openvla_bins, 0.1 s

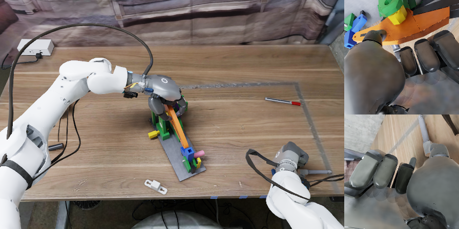R 423 179 891, 84 28 47, 5 82 -57, 35, tips -44 -139 236, -42 -185 236, -14 -141 137, 7 -140 130, 21 -146 122. L 6 8 893, 13 67 73, 81 -49 31, 13, tips -55 159 216, -56 179 216, -25 149 131, -6 151 126, 10 156 118. Camera 877, 0 -57 -82

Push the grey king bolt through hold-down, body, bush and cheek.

128 128 128 128 128 128 101 128 128 128 128 128 128 128 128 128 128 128 128 128 128 128 128 129 129 128 128 128 0 128 128 128 128 128 128 128 128 128 128 128 128 128 128 128
